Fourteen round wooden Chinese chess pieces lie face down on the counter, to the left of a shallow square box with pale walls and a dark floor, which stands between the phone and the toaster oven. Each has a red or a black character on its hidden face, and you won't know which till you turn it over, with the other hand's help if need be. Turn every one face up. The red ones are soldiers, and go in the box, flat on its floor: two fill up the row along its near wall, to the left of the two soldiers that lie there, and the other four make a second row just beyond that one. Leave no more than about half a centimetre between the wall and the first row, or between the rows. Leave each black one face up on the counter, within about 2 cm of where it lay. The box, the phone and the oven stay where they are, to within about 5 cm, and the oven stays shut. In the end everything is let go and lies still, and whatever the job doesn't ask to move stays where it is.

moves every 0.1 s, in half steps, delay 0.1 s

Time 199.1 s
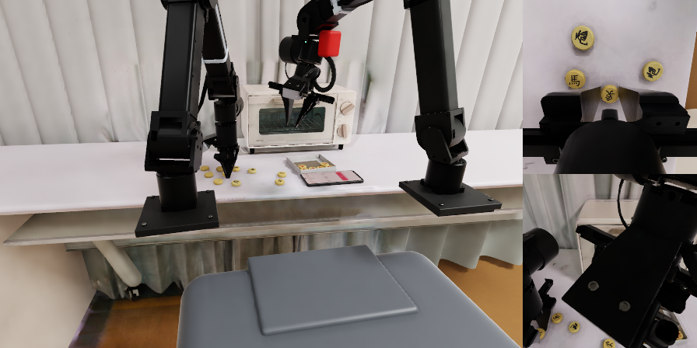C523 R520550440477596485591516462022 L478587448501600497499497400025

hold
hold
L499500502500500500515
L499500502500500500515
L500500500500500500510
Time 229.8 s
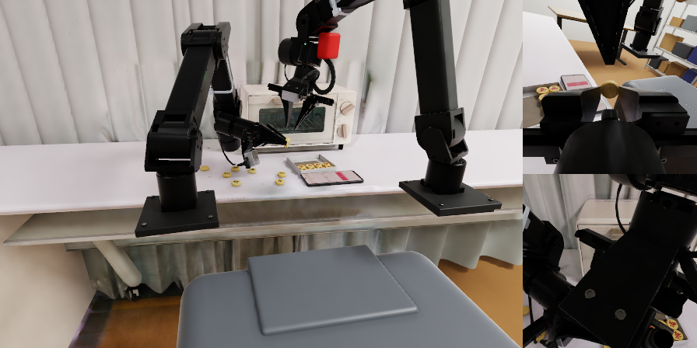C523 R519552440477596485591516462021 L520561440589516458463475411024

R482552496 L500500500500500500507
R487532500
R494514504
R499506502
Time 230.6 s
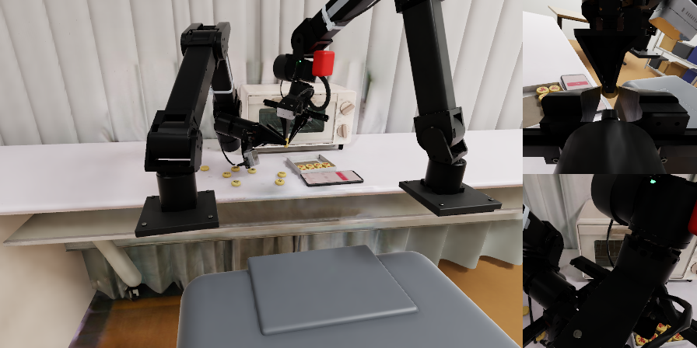C523 R517561438477596484591515462008 L520561440589516458463475411025

hold
hold
R500500500500504500500 L500498500500500500519
R500500500498506499500 L500498500500500500519
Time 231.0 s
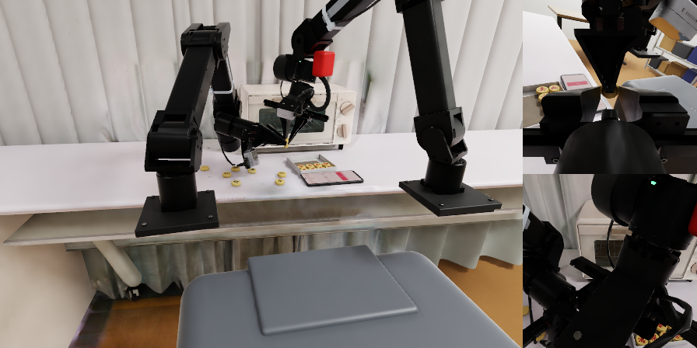C523 R517561439477596485591516462008 L520561440589516458463475411028

R502498501488544493500 L500498500500500500513
R503500497477580487500
R503500497468612482500
R503498497465626481500
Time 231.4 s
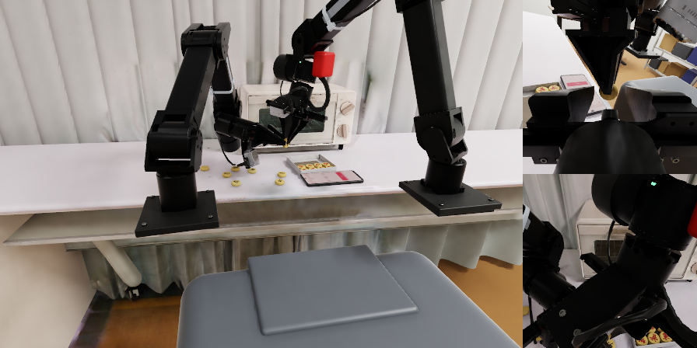C523 R516561439476596485575508434008 L520561440590516458463474411043

R501498496463634480500
R501500496461636479500
R501498496461636479500 L500500500
R501498496461636479500
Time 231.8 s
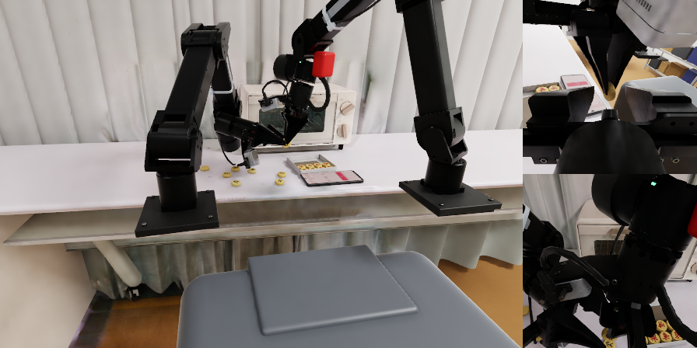C523 R517561440476596484503484401008 L520561440590516458463475411043

R499498497463636480500 L501502498
R498498499463636478500 L501504498
R498498499463636478500 L503504499
R498498499463636478500 L502504501
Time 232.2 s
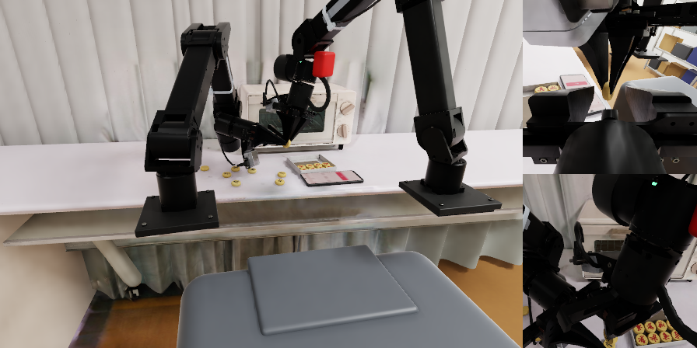C523 R517561440474595483427469439008 L520561440589515458463474411043

R497500501465634481500
R499500502465632479500
R501500503474600484500
R501500503483568487500
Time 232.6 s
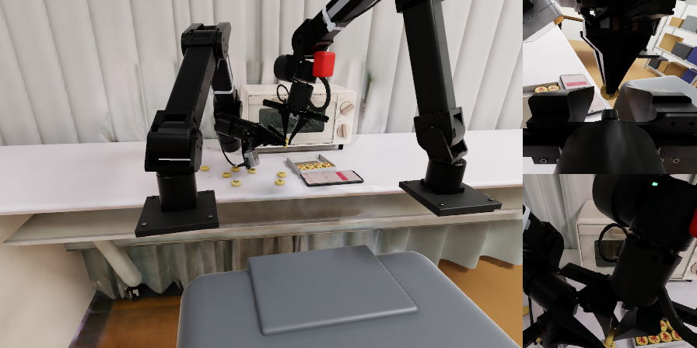C523 R518561439473595483404476517008 L520561440589516458463475411043

R502500505492534493500
R502500505498514495500
R502500505 L500502500500500500477
R502500505 L500500500500500500477
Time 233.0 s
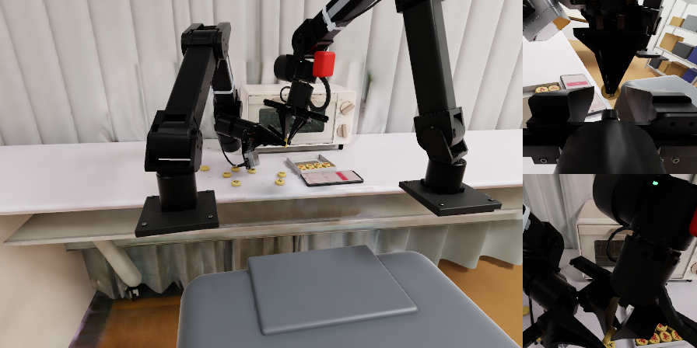C523 R518561439472595483410480538008 L520561440589516458463475411039

R503502503 L500500500500500500487
R503502503
hold
hold
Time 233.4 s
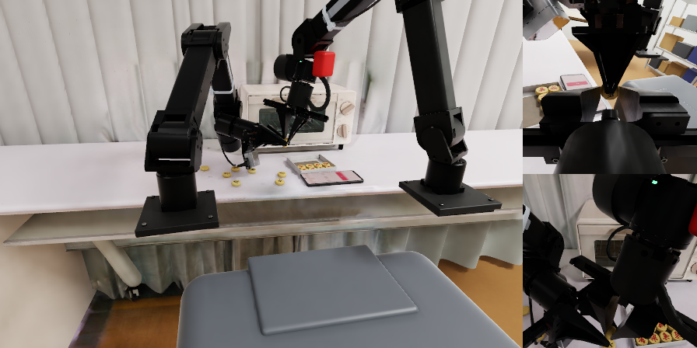C523 R518561439473595483410481538008 L520561440589516458463475411025

R502500501503500499515 L500500500500500500506
R502500501503500499515
R506484502502500501509 L498502499500502500490
R509468503
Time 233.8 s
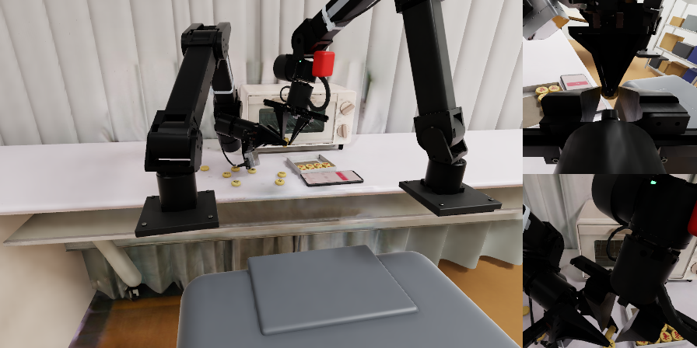C523 R518561439473595484410481538021 L520561440589516458463475411025

R514450507 L477508500506508513490
R518438509 L454516502511516523490
R514456503 L415532511521524548490
R510476497 L388542514529526566490
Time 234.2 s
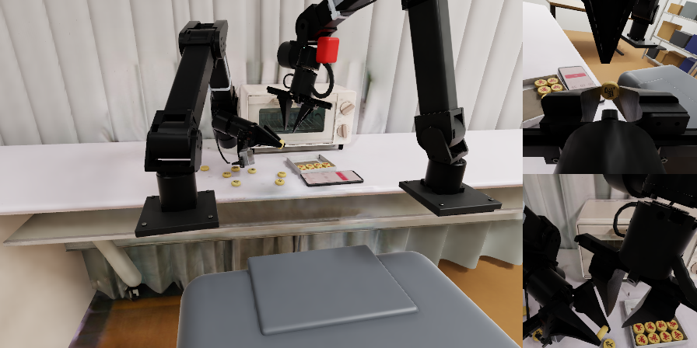C523 R520553441473595485410480539022 L515563441585526453459476412025

R504492495 L368552517537518586490
R501494498 L362558522539506596490
R500494500 L358560527545488602490
R500496500 L356560532551476604490
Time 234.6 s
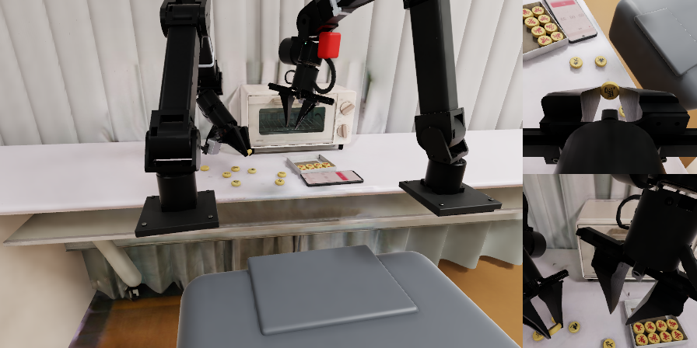C523 R521551441473595484410481539022 L491571443554573458465474410025

R500496500 L371556538553468594490
R500496500 L384552543551462581490
L420548537540470553507
L449544534528482534500
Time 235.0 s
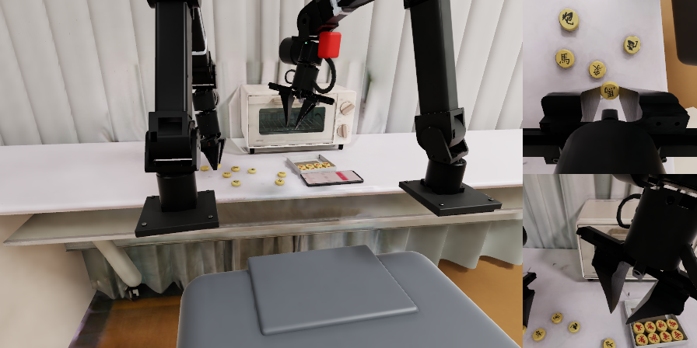C523 R521551441473595485410481538022 L469581445511599487492488401025

L475532527517492517500
L485520522509496510500
L489508517507498505500
L491502514507500505500
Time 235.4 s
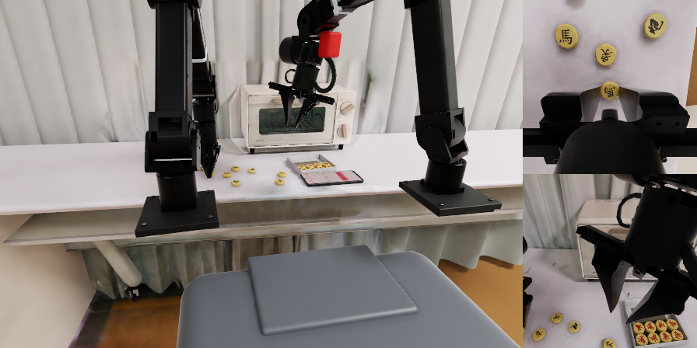C523 R521551441473595485410480538022 L466587447503600495499495400025

L491498514507500505500
L491498512504500506500
L491498512504500506500
L491498512504500506500
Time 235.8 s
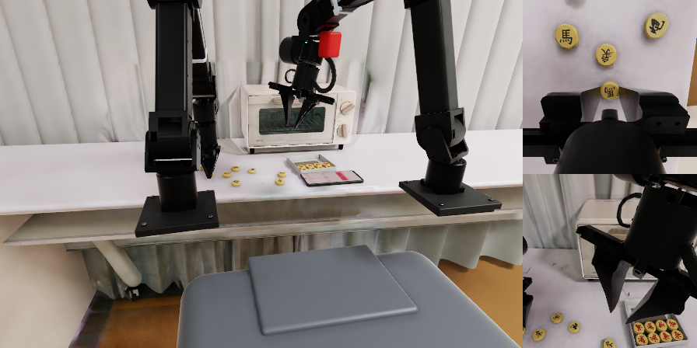C523 R521551441473595485410480538022 L465587447503600496499496400025

L495500509
L495500507
hold
hold
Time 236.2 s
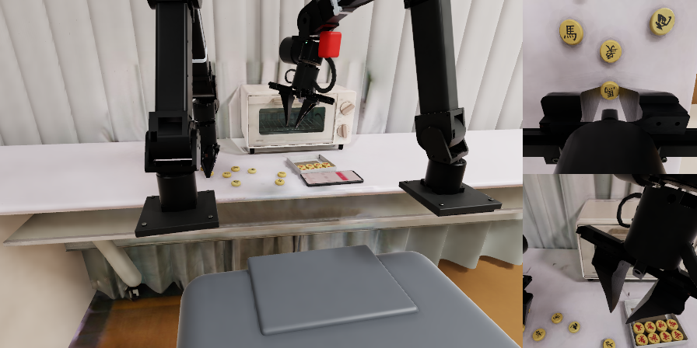C523 R521551441473595485410480538022 L464587449501600497499497400025

hold
hold
L500500500500500500515
L500500500500500500515
L500500500500500500510
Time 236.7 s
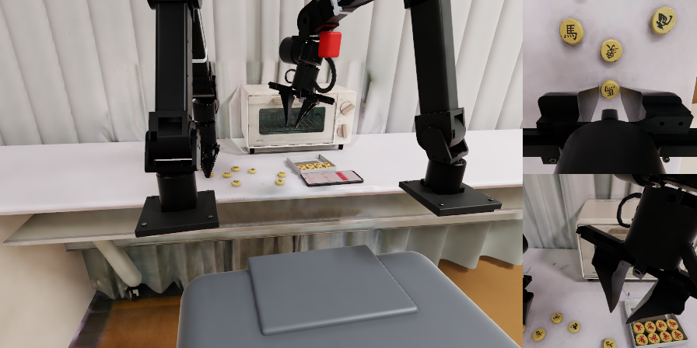C523 R521551441473595485410480538022 L464587449501600497499497400033

hold
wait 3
L500492500
L500486500
L499470504
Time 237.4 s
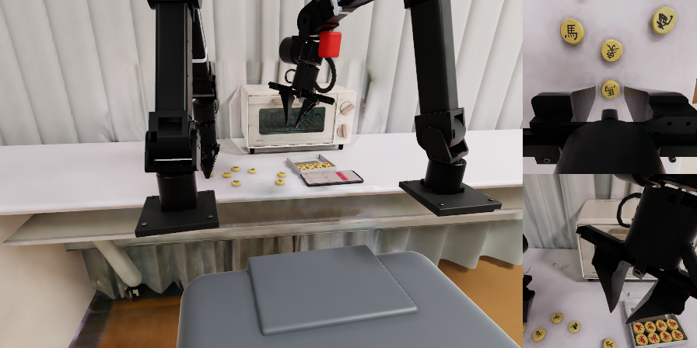C523 R521551441473595485410480538022 L464587449501600497499497400039

L497458509
L486468533
L476484553
L476506549
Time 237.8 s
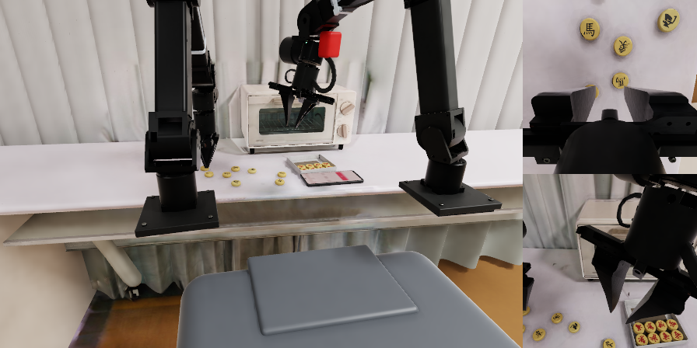C523 R521551441473595485410480538022 L463581455501600499500499400039

L483520534
L493516514
L499506502
L499500497
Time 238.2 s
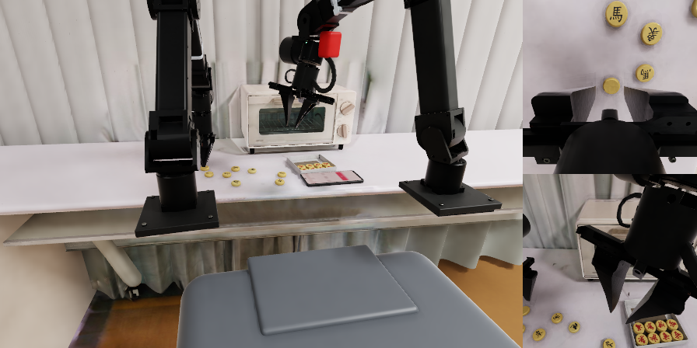C523 R521551441473595485410480538022 L460583461501600498500498400039

hold
hold
hold
hold
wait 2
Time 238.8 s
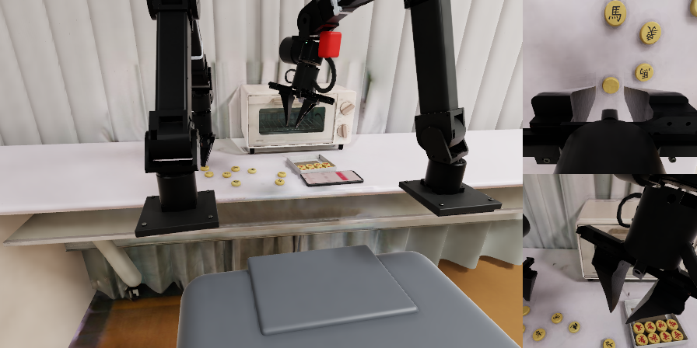C523 R521551441473595485410480538022 L460583461501600497500497400039

L502510501
L502518501
L502522501
L501522503
L500514504503500499482
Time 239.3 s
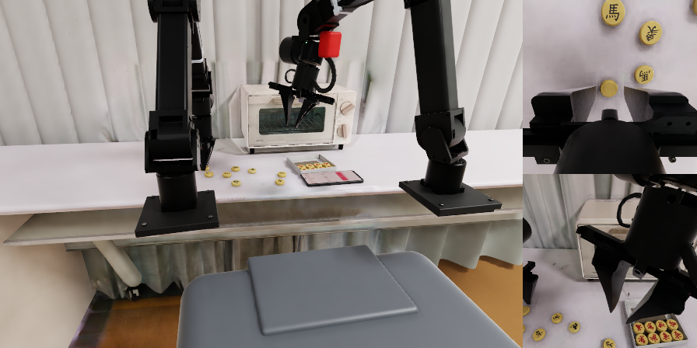C523 R521551441473595485410480538022 L460586460501600496500496400039

L501506503503500499482
L500502500503500499489
hold
hold
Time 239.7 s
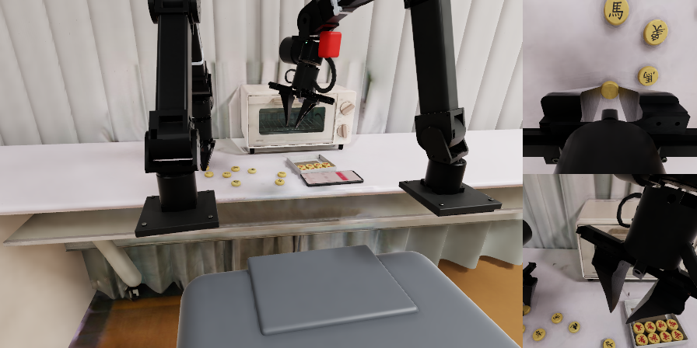C523 R521551441473595485410480538022 L460587461501600498499498400025

hold
L503494499500500500506
L500488500
L508466496495502496490
L514444497495504492490
